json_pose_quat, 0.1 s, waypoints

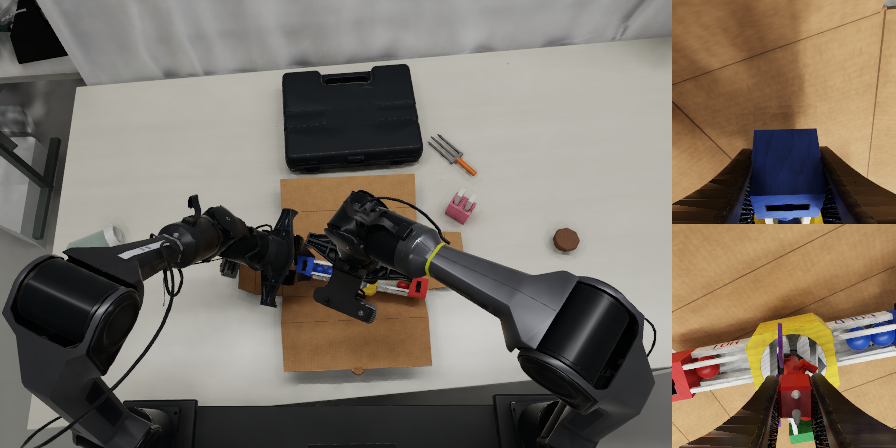R 236 -26 123, 6 -3 -100, 38 92 -1, 17. L 270 69 45, 4 -53 -85, 96 -21 18, 32. Camera -2 1 868, 39 1 -92, -1 -100 -2
{"right": {"position": [0.236, -0.026, 0.123], "rotation": [0.034, 0.194, 0.980, -0.010], "gripper": 0.017}, "left": {"position": [0.270, 0.069, 0.045], "rotation": [0.230, 0.764, 0.584, -0.149], "gripper": 0.032}}

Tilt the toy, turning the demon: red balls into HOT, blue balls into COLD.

{"right": {"position": [0.235, -0.026, 0.122], "rotation": [0.032, 0.129, 0.991, -0.021], "gripper": 0.000}, "left": {"position": [0.273, 0.068, 0.044], "rotation": [0.230, 0.774, 0.571, -0.148], "gripper": 0.000}}
